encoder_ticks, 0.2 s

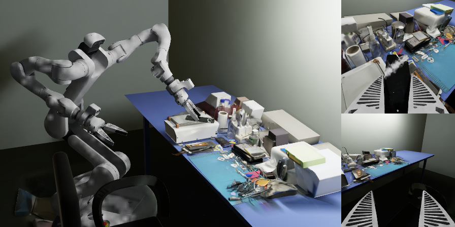R joints -148 7 8 -166 6 1 7, 281 -268 134, 93 -3 -37, -3 -100 0, 119. L joints -75 37 131 -130 -155 -18 63, 574 107 155, 63 8 -78, 13 -99 1, 67. Camera 1066 -1665 841, -32 88 -34, 94 34 0
360,2130,2136,156,2119,2054,2127,119,1192,2470,3544,565,279,1849,2768,67

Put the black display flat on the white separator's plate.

360,2130,2136,156,2119,2054,2127,119,1124,2420,3595,508,211,1725,2769,61
